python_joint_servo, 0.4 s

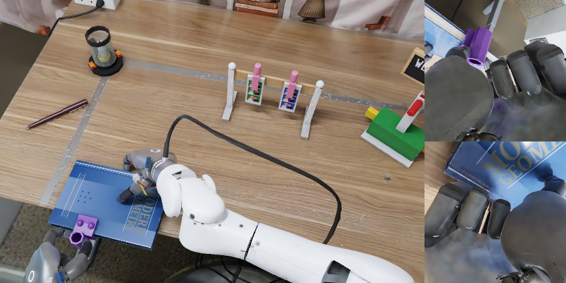R joints -21 7 -81 -75 -25 -46 17, 395 331 20, -25 37 -90, -97 -14 21, 73, tips -54 -122 236, -52 -209 236, -11 -138 135, 9 -142 131, 21 -151 119. L joints 120 13 -3 -137 13 34 40, 244 390 38, 63 -17 -76, 9 99 -15, 25, tips -51 154 227, -52 190 228, -18 148 133, 0 151 127, 13 162 117. Camera 28 57 903, 51 11 -86, 20 -98 0
right.servo_j([-0.367, 0.122, -1.416, -1.317, -0.434, -0.796, 0.294])
right.gripper.move(0.073)
right.move_thumb(-0.054, -0.122, 0.236)
right.move_index(-0.052, -0.209, 0.236)
right.move_middle(-0.011, -0.138, 0.135)
right.move_ring(0.009, -0.142, 0.131)
right.move_little(0.021, -0.151, 0.119)
left.servo_j([2.101, 0.228, -0.044, -2.394, 0.230, 0.588, 0.696])
left.gripper.move(0.025)
left.move_thumb(-0.051, 0.154, 0.227)
left.move_index(-0.052, 0.190, 0.228)
left.move_middle(-0.018, 0.148, 0.133)
left.move_ring(0.000, 0.151, 0.127)
left.move_little(0.013, 0.162, 0.117)

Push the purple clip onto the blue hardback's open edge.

right.servo_j([-0.369, 0.122, -1.419, -1.313, -0.430, -0.794, 0.299])
right.gripper.move(0.075)
right.move_thumb(-0.054, -0.123, 0.236)
right.move_index(-0.052, -0.208, 0.236)
left.servo_j([2.087, 0.229, -0.041, -2.394, 0.232, 0.604, 0.694])
left.gripper.move(0.000)
left.move_thumb(-0.052, 0.154, 0.228)
